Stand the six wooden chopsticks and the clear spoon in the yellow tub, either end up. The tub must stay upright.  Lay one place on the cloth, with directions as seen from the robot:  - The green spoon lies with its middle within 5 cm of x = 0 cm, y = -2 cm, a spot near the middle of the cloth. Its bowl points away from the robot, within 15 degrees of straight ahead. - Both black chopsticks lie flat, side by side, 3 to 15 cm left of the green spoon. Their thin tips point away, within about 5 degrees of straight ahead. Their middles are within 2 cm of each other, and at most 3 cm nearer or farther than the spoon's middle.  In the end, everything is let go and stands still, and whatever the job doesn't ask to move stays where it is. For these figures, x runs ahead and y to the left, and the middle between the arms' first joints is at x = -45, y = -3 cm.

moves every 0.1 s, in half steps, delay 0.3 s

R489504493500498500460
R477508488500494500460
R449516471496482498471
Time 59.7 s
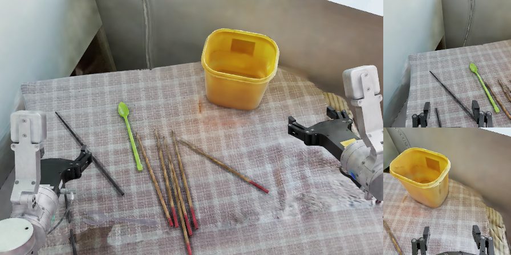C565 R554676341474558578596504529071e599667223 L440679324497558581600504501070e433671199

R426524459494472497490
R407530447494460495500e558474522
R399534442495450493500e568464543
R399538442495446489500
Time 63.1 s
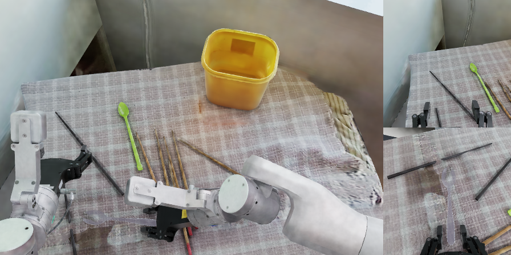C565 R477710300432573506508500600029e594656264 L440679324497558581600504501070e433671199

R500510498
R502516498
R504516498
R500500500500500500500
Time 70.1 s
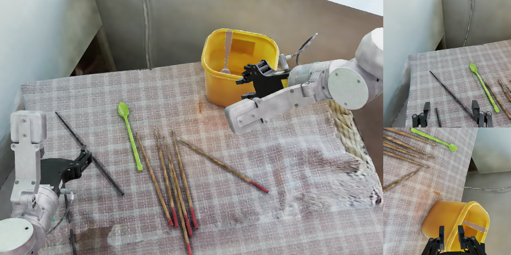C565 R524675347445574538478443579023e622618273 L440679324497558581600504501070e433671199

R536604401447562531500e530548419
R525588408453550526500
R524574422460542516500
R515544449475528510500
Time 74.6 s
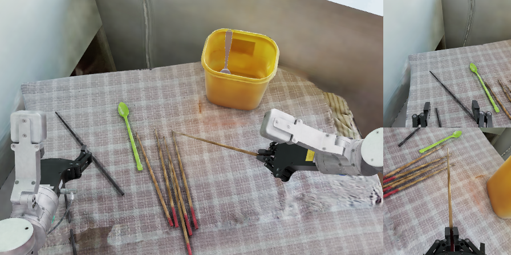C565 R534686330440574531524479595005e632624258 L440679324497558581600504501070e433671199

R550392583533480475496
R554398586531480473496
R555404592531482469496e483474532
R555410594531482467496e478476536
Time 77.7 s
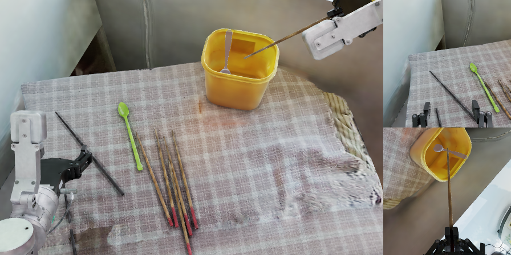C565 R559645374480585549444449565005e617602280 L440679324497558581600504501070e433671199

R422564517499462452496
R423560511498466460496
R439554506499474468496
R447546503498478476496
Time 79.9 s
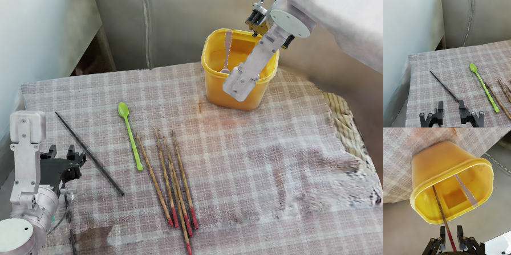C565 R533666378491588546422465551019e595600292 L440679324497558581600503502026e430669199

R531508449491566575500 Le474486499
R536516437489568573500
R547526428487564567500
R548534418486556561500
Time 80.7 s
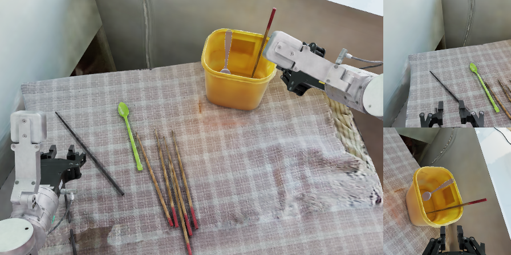C565 R544664358460559571556454569019e629625260 L441679324497558582600503502026e426667199

R553560409476548544500
R548556420475542534500 Le480486502
R529534447484528521500 Le474484501
R517522466489516511500
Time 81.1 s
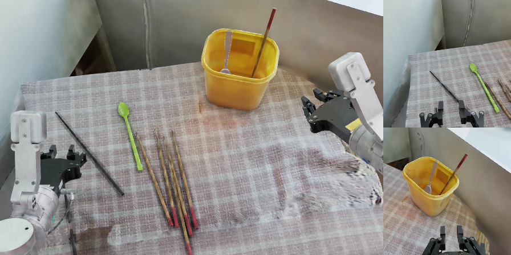C565 R556671342469554578590490543019e636630242 L440679324497558581600503501026e422665199

R506510482495506506500
R503504494
hold
hold
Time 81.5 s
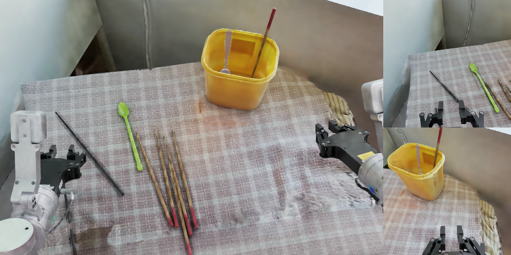C565 R560676335474558578596504529019e639629235 L440679324497558581600503501026e420664199

hold
L508508497e504502498
L532532485494498499500e515510495
L565564468486498497500e531518493
L605582450482500494500e545526488
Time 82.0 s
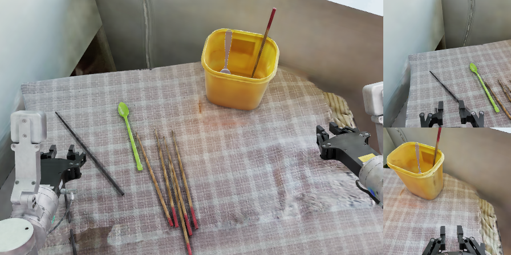C565 R560676334474558578596503529019e639628234 L440679324497558582600504501026e421664199

L629586432480500494500e556528483
L649580416478502494500e564528480
L656566407478504494500e568526478
L654546402480504494500e568522478
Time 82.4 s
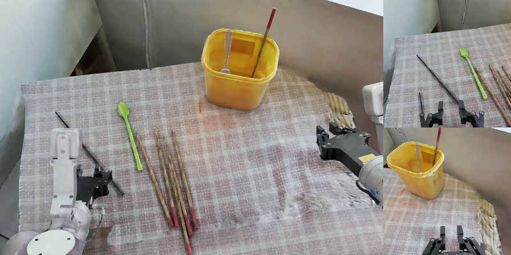C565 R560676334474558578596503529019e639628234 L454692317494565576600504504026e427667197

L640524405484504494500e564516478
L621508415489506493500e556512481
L591498434490504495500e544508484
L554494459494502497500e529504493
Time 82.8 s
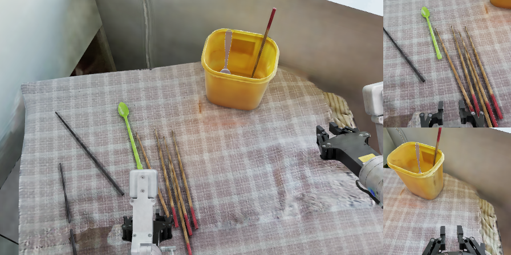C565 R560676334474558578596503529019e639628234 L482704298495575566600503504026e439672194

L528494485e512502497
L506498497
hold
hold
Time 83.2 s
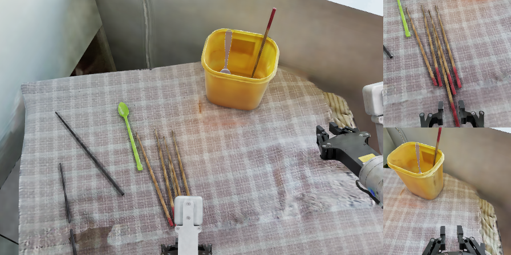C565 R560676334474557578596503529019e639628234 L497705287498579561600501501026e447674192

hold
L502504502
L502508504
L499512508e517500486
L497514510e522500484
L498518504
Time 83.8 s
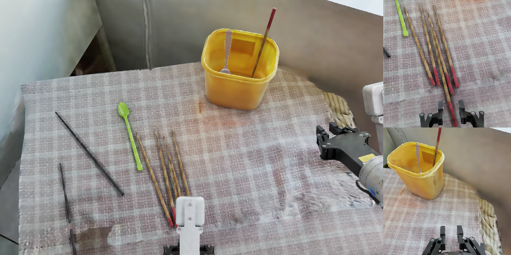C565 R560676334474557578596503529019e639628234 L498705287499579561600500501026e447674191

L497516506
L497508506
L495508506e511500489
L497512506e511498487
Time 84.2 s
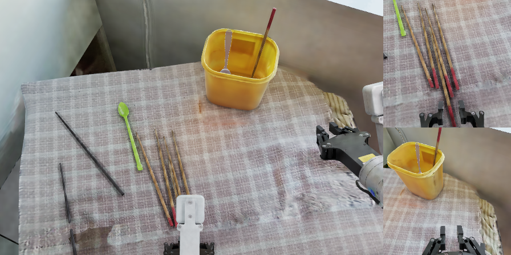C565 R560676334474557578596503529019e639628234 L498708289500579561600500501026e450674190

L498514498
L498514500
L498514500
L496512500
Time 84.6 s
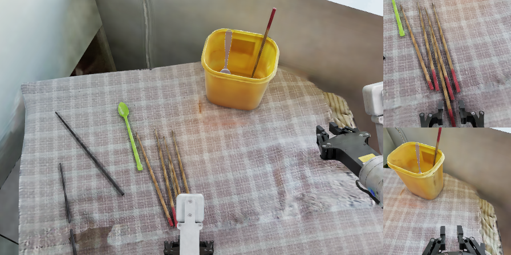C565 R560676334474557578596503529019e639628234 L498709290499579562600500501026e451674189

L498510500
L498514500e505498490
L500500500500500500500
L500500500500500500500
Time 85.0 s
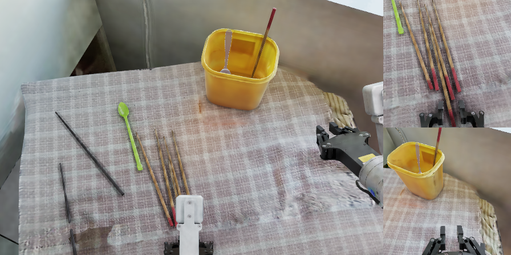C565 R560676334474557578596503529019e639628234 L498711290499579562600499502026e450674189

hold
hold
hold
hold
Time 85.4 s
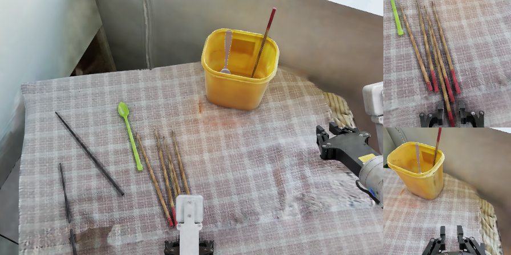C565 R560676334474557578596503529019e639628234 L498711290500578563600499502026e451674188

L498502500500500500495
L498502500500500500495
L498504500500500502495
L500504500500500502495
L500502500500500500495
L498502500500500500495
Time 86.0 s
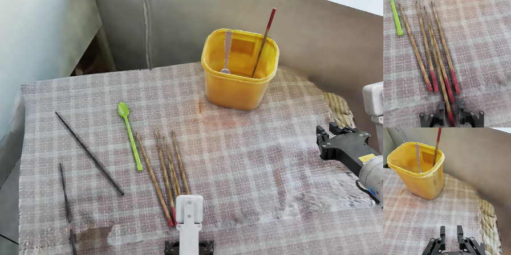C565 R560676334474557578596503529019e639628234 L498711290500578563600499501021e451674188

L498502498498500500495
L498502498498500500495
L498502500500500500495
L500500500500500500495
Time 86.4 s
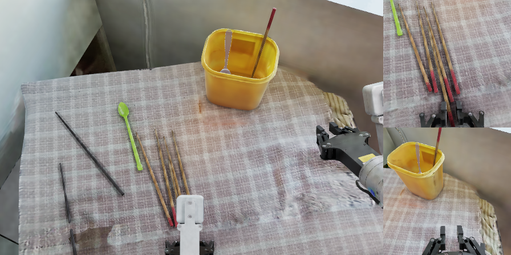C565 R560676334474557578596503529019e639628234 L498711291500578563600499501015e451674188

L500500500500500500495
L500500500500500500495
L500500498500500500495
L500500498500500500495
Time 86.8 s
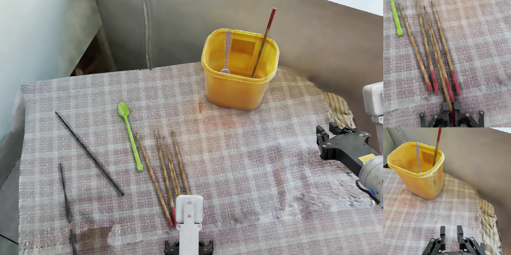C565 R560676334474557578596503529019e639628234 L498711291500578563600499501008e451674188

L500500500500500500495
L500500500500500500495
L499488506504504502495
L501476510510508505495
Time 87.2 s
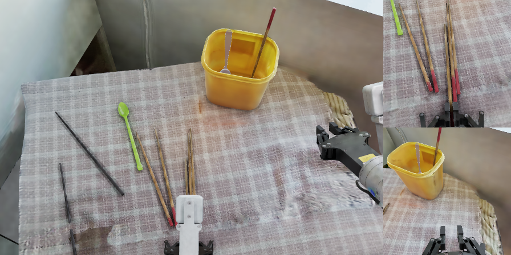C565 R560676334474557578596503529019e639628234 L498712291500578563600499501005e450674188

L501448532523520512495
L501428548535530515495
L491416571544538524495
L488414583547542531495
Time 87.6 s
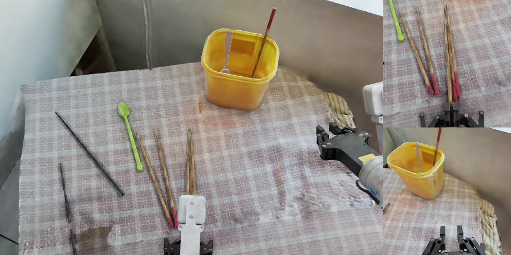C565 R560676334474557578596503529019e639628234 L498707293501573568600504494005e444673192

L480418599547542535495
L476424604547540537495
L468432607542538540495
L466438607538536542495
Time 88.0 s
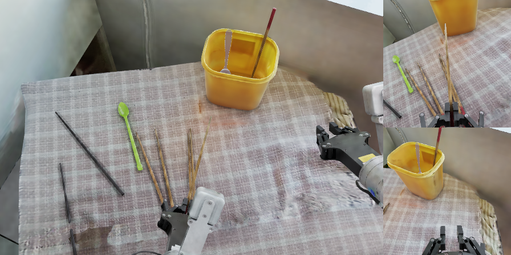C565 R560676334474557578596503529019e639628234 L497691309513549586591528470005e426667206

L465436611536534542495
L465438611534534543495
L465436609534536545495
L463434609531534549495
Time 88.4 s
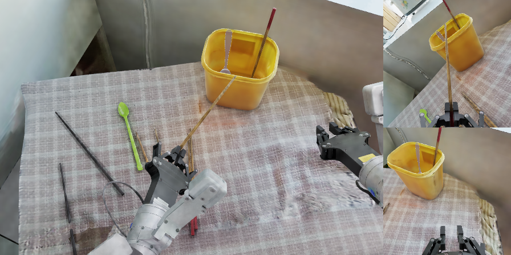C565 R560676334474557578596503529019e639628234 L492679331528530591568561460005e411654223

L466434605531534555495
L472432602531536557495
L477442588525534557495
L484452579521532556495
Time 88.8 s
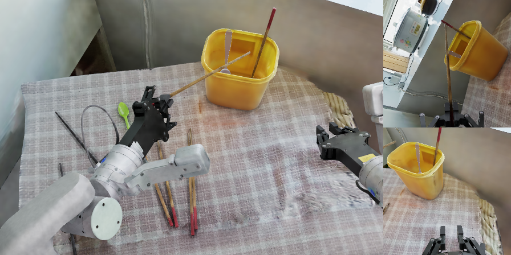C565 R560676334474557578596503529019e639628234 L487668349542522588535585461005e405642234

L497466554514522540495
L499478534510512525495
L507492513505506513495
L504494504
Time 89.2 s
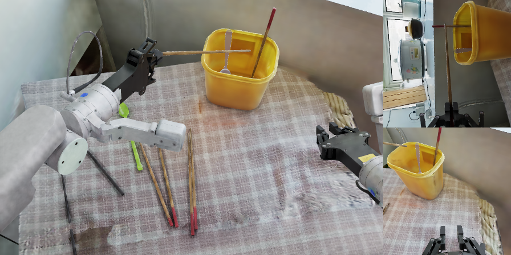C565 R560676334474557578596503529019e639628234 L483658366553529580487596474005e406630246

L504498498
L504498498
L504498498
L504498500
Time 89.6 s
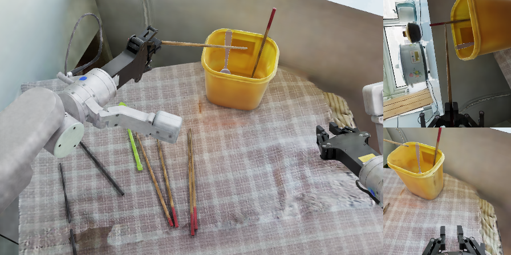C565 R560676334474557578596503529019e639628234 L483657368554530579481595477005e407628249

L504498500
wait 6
L501500506501506508495
L505500515504512517495
L513500529508522539495
L524504541511530557495
L546504543510536563495
L562512540510538565495
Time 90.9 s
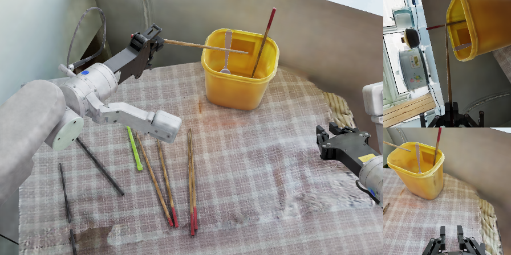C565 R560676334474557578596503529019e639628234 L485659370556537574464591482005e411624254

L583516532508540565495
L594518525506538565495
L597516517506534559495
L595516511507530555495
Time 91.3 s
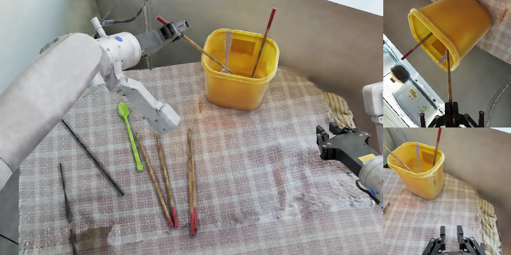C565 R560676334474557578596503529019e639628234 L494662377553556563427568500005e422616266

L578514506506524543495
L564508500505518533495
L536506499502510520495
L526504499501506512495
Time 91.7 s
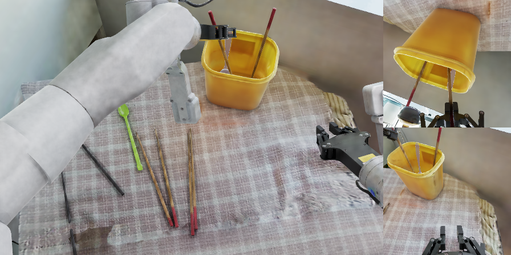C565 R560676334474557578596503529019e639628234 L515667380538575554408529525005e447608277

L508502501501502506495
hold
hold
hold
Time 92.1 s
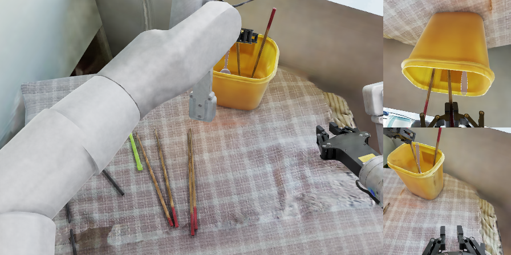C565 R560676334474557578596503529019e639628234 L521668380533578554407519530005e457606279

hold
L498502502500500500524
L498502502500500500524
L499500492497498490518
L500496484494498479500
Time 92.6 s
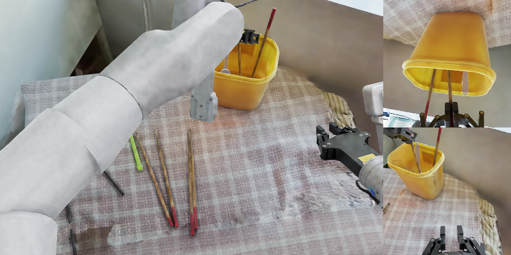C565 R560676334474557578596503529019e639628234 L521668380533578554407519530009e456606279

L489492467486492454500
L482488454480488434500
L466494440476478419500
L463498428470470411500
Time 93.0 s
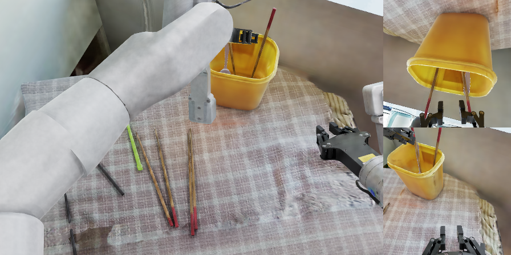C565 R560676334474557578596503529019e639628234 L521666376545573551411536527027e447609276

L460516418466466414500
L460526418462462418500
L466542416458458420500
L468554419453454423500
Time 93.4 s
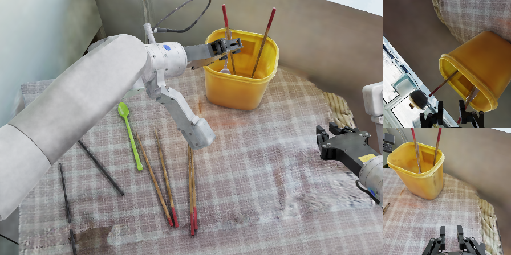C565 R560676334474557578596503529019e639628234 L515663366570550552440580504027e426620267

L474566419449450427500
L479570422448448431500
L486572420448446435500
L487570422448444439500
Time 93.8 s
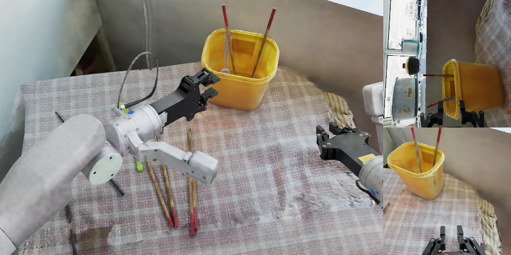C565 R560676334474557578596503529019e639628234 L507671349570522568508592462027e412639246

L492566419447438443500
L496564417445434446500
L503560408445434450500
L501558408444432456500
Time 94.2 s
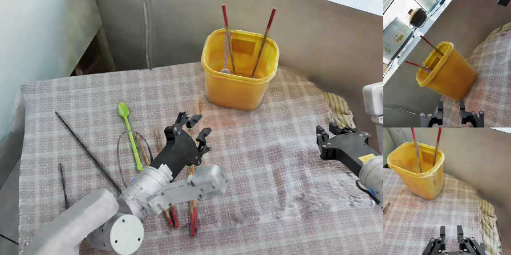C565 R560676334474557578596503529019e639628234 L502685335544524586564559451027e415654229

L503554406439436462500
L503550406439438466500
L502538420448450475500
L505532428454462479500
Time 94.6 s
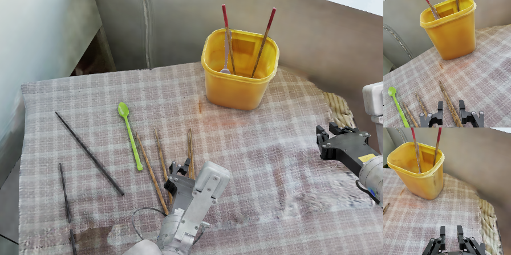C565 R560676334474557578596503529019e639628234 L500696320514548586593522472027e429668215

L500520454469474487500
L503512470481484490500
L500508484490494495500
L501504494
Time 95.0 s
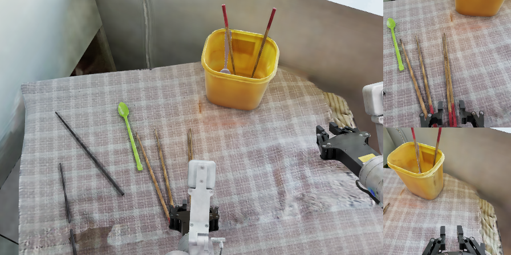C565 R560676334474557578596503529019e639628234 L500703303497576565600502502027e455676202

hold
L500504498
L500504498
hold
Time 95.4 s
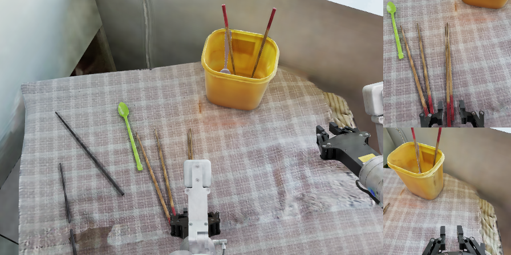C565 R560676334474557578596503529019e639628234 L500704302497578562600500504027e460676200

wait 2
L497514506
L497524514498498500500
L494528516
L497528514
L497522508
L498516504
L500506502
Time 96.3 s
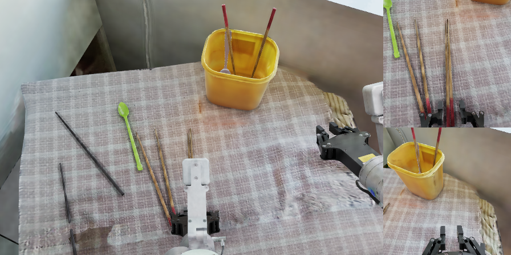C565 R560676334474557578596503529019e639628234 L500709304497579561600499505027e459677201

hold
hold
hold
hold
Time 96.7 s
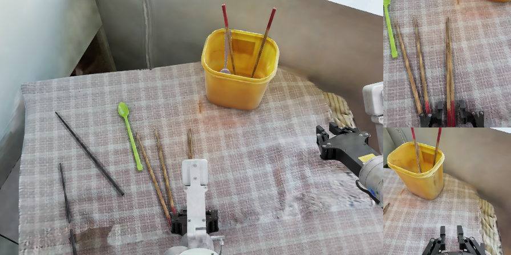C565 R560676334474557578596503529019e639628234 L500711304497579561600499505027e458677202

L500504500500500502473
L498504500500500502473
L498502500500500500484
L498500500500500500490
L495488506506502501489
L493478509512504503489
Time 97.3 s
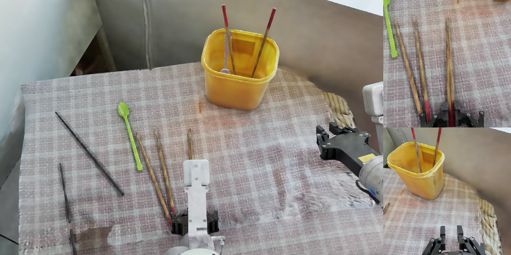C565 R560676334474557578596503529019e639628234 L500711304497579561600500505011e457677202

L488448525527512509490
L484424537541520514490
L475410554550532523490
L474404564553540529490
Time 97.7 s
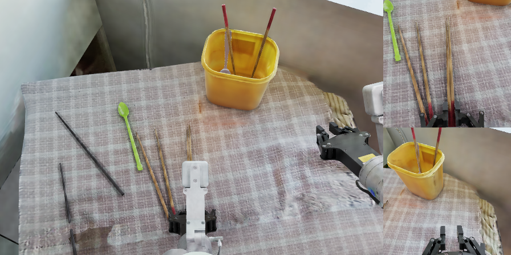C565 R560676334474557578596503529019e639628234 L499707307497573569600502501011e450675203

L467408573553542537490
L466416577548544541490
L464424585542544544490
L463432591540544548490
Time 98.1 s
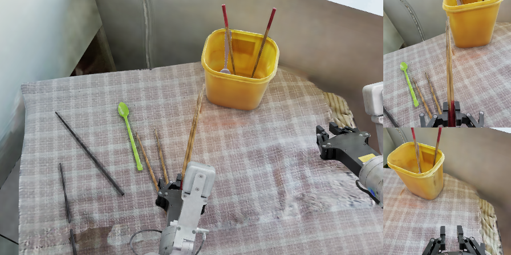C565 R560676334474557578596503529019e639628234 L494691317506547588596521482011e431670210

L465434597535544550490
L462438601531542553490
L464432603529538555490
L466432601527538555490
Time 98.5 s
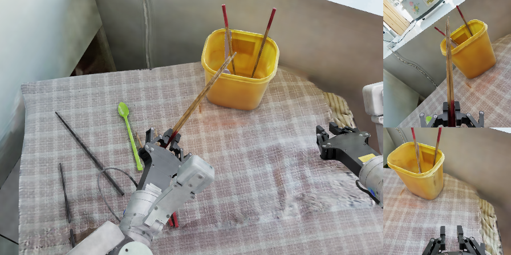C565 R560676334474557578596503529019e639628234 L489677334527525593574557464011e412654223

L473430594528538559490
L473434592530536563490
L487444577524534559490
L496454566521530556490
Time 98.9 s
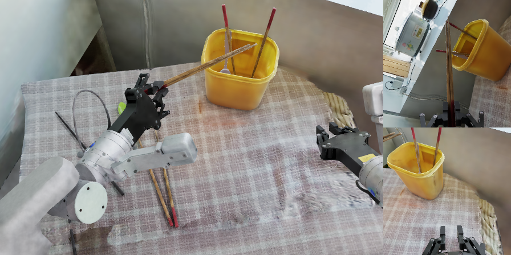C565 R560676334474557578596503529019e639628234 L484666353546522586532586461011e405639236

L504468543516522540490
L505478527510512525490
L505494511503506512490
L508494505
